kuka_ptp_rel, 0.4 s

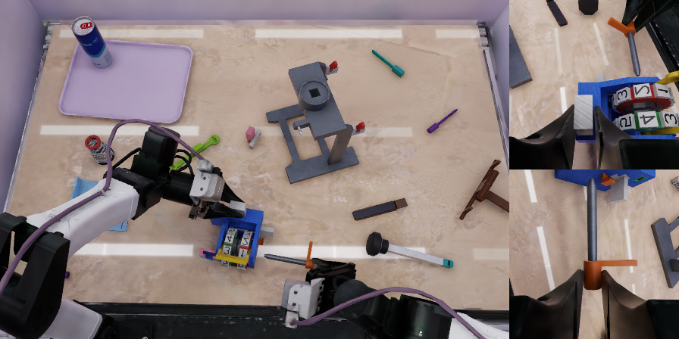R joints 72 41 15 -11 15 -32, 135 -104 70, 49 64 -59, 83 -13 55, 19. L joints -23 95 46 -5 71 52, 243 42 96, -17 -95 -26, -98 18 0, 16. Camera 1 -10 907, 37 3 -93, 2 -100 -2

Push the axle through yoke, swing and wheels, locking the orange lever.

R: PTP_REL {A1 0.41, A2 2.69, A3 0.53, A4 3.37, A5 0.75, A6 0.63}
R: GRIP(0.0)
L: GRIP(0.0)
